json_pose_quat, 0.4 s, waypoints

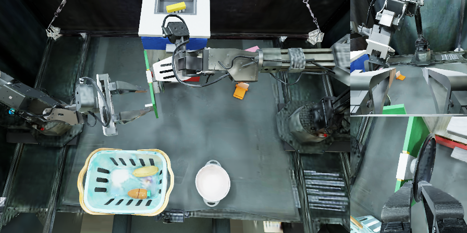R 88 58 225, 34 52 -78, 42 -83 -37, 5. L -26 91 293, 21 -98 -6, -97 -20 -17, 41. Camera -244 3 777, 34 2 -94, 3 -100 -1
{"right": {"position": [0.088, 0.058, 0.225], "rotation": [0.242, -0.928, -0.166, -0.228], "gripper": 0.005}, "left": {"position": [-0.026, 0.091, 0.293], "rotation": [0.383, 0.525, -0.505, 0.568], "gripper": 0.041}}

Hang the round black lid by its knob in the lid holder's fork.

{"right": {"position": [0.084, 0.059, 0.222], "rotation": [0.238, -0.928, -0.171, -0.227], "gripper": 0.000}, "left": {"rotation": [0.384, 0.524, -0.506, 0.567], "gripper": 0.042}}
